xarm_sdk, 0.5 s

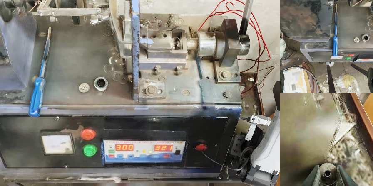R 335 -337 19, 65 -20 -73, -27 -96 3, 21. L 276 277 629, 46 1 -89, 1 -100 0, 98. Camera 3 17 1019, 43 -2 -90, 0 -100 2
right.set_servo_cartesian([334.6, -337.1, 18.6, 178.0, -42.7, -14.2])
right.set_gripper_position(179)
left.set_servo_cartesian([275.7, 276.6, 629.5, -179.8, -27.1, 0.8])
left.set_gripper_position(850)

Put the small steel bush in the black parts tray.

right.set_servo_cartesian([335.0, -330.1, 22.5, 179.6, -43.5, -14.3])
right.set_gripper_position(0)
